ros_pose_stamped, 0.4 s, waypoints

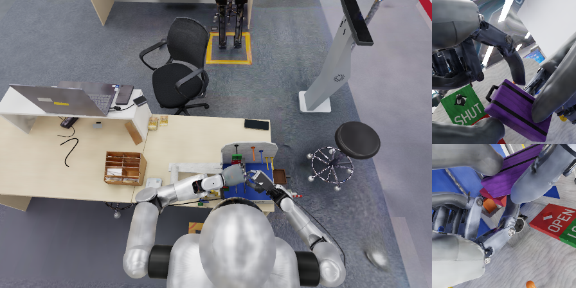R 376 -70 240, -13 93 -36, 99 13 -2, 19, tips 43 129 99, 41 153 116, 15 109 55, -1 115 59, -24 114 57. L 376 -56 263, 58 -35 -74, -12 86 -49, 40, tips 43 -117 96, 45 -155 129, 17 -105 64, 1 -110 63, -23 -110 63. Camera -19 39 1316, 47 3 -88, 4 -100 -1
right_pose: {position: {x: 0.3760, y: -0.0697, z: 0.2400}, orientation: {x: -0.550, y: -0.614, z: -0.368, w: 0.431}}
right_gripper: {position: 0.0186}
right_thumb: {thumb_x: 0.0432, thumb_y: 0.1294, thumb_z: 0.0987}
right_index: {index_x: 0.0410, index_y: 0.1532, index_z: 0.1160}
right_middle: {middle_x: 0.0153, middle_y: 0.1089, middle_z: 0.0548}
right_ring: {ring_x: -0.0007, ring_y: 0.1154, ring_z: 0.0593}
right_little: {little_x: -0.0243, little_y: 0.1139, little_z: 0.0572}
left_pose: {position: {x: 0.3757, y: -0.0560, z: 0.2626}, orientation: {x: -0.134, y: 0.923, z: -0.227, w: 0.280}}
left_gripper: {position: 0.0399}
left_thumb: {thumb_x: 0.0427, thumb_y: -0.1174, thumb_z: 0.0964}
left_index: {index_x: 0.0448, index_y: -0.1546, index_z: 0.1294}
left_middle: {middle_x: 0.0168, middle_y: -0.1052, middle_z: 0.0639}
left_ring: {ring_x: 0.0012, ring_y: -0.1099, ring_z: 0.0632}
left_little: {little_x: -0.0225, little_y: -0.1101, little_z: 0.0626}

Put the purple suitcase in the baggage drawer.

right_pose: {position: {x: 0.3761, y: -0.0705, z: 0.2402}, orientation: {x: -0.550, y: -0.616, z: -0.364, w: 0.432}}
right_gripper: {position: 0.0000}
right_thumb: {thumb_x: 0.0433, thumb_y: 0.1292, thumb_z: 0.0989}
right_ring: {ring_x: -0.0007, ring_y: 0.1154, ring_z: 0.0592}
left_pose: {position: {x: 0.3733, y: -0.0481, z: 0.2726}, orientation: {x: -0.134, y: 0.923, z: -0.227, w: 0.279}}
left_gripper: {position: 0.0470}
left_index: {index_x: 0.0449, index_y: -0.1560, index_z: 0.1295}
